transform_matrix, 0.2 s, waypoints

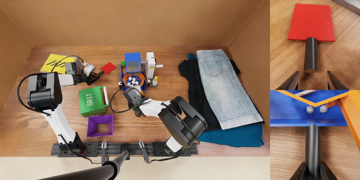R 295 -56 19, 58 7 -81, 13 -99 0, 16. L 471 216 21, 56 -57 -60, -69 -73 6, 33. Camera -48 -50 805, 46 0 -89, 0 -100 0
right matrix: 0.805 0.127 0.579 0.295 0.105 -0.992 0.071 -0.056 0.584 0.004 -0.812 0.019; gripper: 0.016
left matrix: 0.469 -0.686 0.556 0.471 -0.381 -0.726 -0.573 0.216 0.796 0.057 -0.602 0.021; gripper: 0.033

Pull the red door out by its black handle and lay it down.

right matrix: 0.808 0.094 0.582 0.263 0.074 -0.996 0.058 -0.062 0.585 -0.004 -0.811 0.021; gripper: 0.000
left matrix: 0.401 -0.707 0.582 0.477 -0.395 -0.707 -0.587 0.216 0.827 0.006 -0.563 0.045; gripper: 0.034
